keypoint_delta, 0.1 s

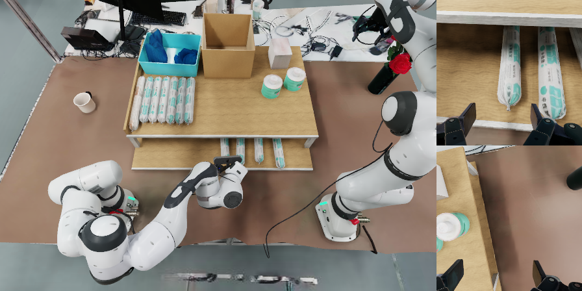R 618 729 865, -4 100 6, 98 5 -21, 88. L 29 1118 472, -5 70 71, 100 1 6, 71. Camera 1223, -1 89 45, 100 1 0

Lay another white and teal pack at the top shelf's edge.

L505506498498499500507501501
